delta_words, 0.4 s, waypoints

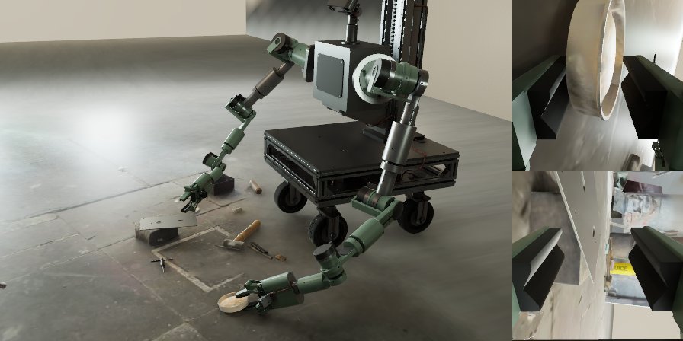R -301 854 1924, -43 16 -89, -7 -99 -15, 43. L -38 915 1327, -79 48 38, -44 -88 20, 32. Camera 946, 0 34 94, 100 0 0

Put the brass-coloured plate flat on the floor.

R left 21 down 30 near 30 tipaway 0 close 10 L right 36 up 28 near 11 tipaway 0 open 2
